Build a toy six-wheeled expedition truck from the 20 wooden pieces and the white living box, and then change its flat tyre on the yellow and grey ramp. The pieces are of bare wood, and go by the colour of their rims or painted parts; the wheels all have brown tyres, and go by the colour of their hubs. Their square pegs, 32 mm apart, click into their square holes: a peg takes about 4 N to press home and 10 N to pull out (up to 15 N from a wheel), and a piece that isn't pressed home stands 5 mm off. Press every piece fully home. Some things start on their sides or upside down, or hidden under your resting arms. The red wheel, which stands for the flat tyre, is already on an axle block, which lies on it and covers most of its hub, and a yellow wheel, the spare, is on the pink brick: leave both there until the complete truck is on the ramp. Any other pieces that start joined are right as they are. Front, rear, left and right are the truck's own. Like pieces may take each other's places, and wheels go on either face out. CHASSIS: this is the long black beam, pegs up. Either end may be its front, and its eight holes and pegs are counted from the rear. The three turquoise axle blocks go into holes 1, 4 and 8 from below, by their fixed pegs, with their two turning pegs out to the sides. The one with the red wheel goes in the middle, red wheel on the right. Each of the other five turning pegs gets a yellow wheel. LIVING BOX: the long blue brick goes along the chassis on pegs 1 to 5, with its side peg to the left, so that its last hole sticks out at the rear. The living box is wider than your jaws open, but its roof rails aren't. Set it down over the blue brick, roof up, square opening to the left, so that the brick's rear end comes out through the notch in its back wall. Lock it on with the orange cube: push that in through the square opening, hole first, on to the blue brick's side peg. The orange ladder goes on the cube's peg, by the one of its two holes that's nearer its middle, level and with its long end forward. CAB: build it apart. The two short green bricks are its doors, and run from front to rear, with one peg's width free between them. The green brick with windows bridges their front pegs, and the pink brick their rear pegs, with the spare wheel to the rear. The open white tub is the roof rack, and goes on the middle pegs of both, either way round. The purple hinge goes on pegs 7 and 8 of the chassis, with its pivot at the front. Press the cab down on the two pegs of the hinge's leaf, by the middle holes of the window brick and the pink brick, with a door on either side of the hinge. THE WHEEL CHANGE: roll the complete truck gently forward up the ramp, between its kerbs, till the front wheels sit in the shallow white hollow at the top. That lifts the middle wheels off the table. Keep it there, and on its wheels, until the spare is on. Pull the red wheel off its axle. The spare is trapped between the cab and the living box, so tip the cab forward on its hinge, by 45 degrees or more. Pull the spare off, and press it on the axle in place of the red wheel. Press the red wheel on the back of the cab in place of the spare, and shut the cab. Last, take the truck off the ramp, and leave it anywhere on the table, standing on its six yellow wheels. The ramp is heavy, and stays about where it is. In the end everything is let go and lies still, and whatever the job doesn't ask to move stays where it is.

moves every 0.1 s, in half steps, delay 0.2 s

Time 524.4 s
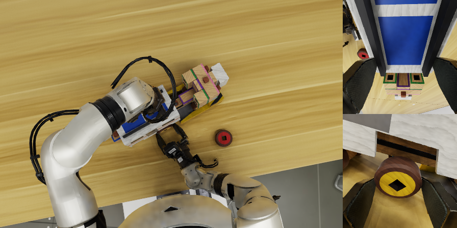C578 R495716289446516583575465556052e544674241 L489683297521596515451497587064e458616263

R499500504
hold
hold
hold
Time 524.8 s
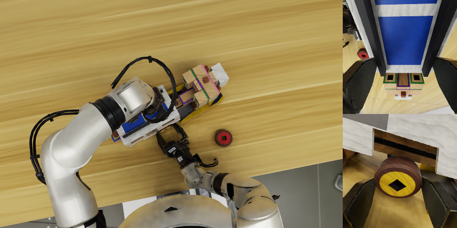C578 R495716289446517583575465556052e544674241 L489683297521596515451497587064e458616263

hold
R497500504
R497500506
R497500506
R497500504
hold
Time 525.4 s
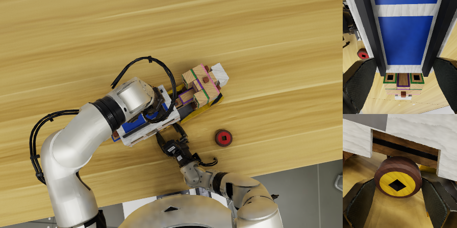C578 R494716290446517583575465556052e543674242 L489683297521596515451497587064e458616263

hold
hold
hold
R497500506
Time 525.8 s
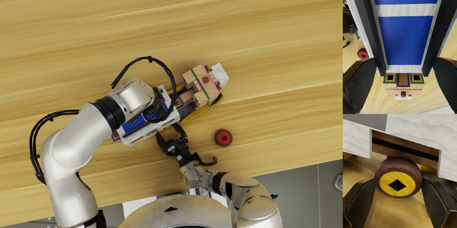C578 R494716290446517583575465556052e543674242 L489683297521596515451497587064e458616263

R496500509
R496496511 L501504496498500500490
R496492511502500502490 L502508490496500501490
R496490509 L501512486494502501490
R495488513504502503490 L501516482492502500490
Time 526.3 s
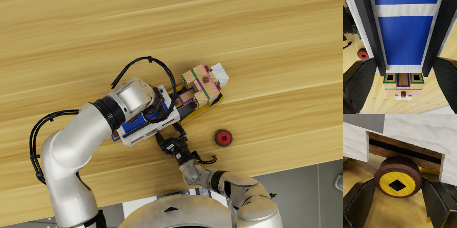C578 R493716291446517583575465556052e542674242 L489683297521596515451497587064e458616263

R495486513 L501516482492500500490
R495486513 L499516484492500500490
R496486511 L501514484492500500490
R496486511506502503490 L501514484492500500490
